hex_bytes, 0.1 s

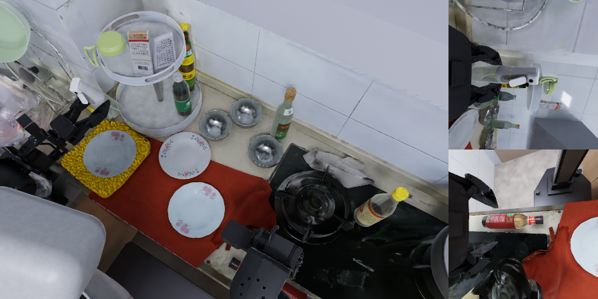R 138 883 57, 14 98 -14, 52 4 85, 92. L -371 814 564, 66 -11 74, 74 -9 -67, 48. Camera 974, 0 90 43, 100 0 0

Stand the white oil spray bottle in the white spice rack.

8008008008008008000007D380E890800800800F85
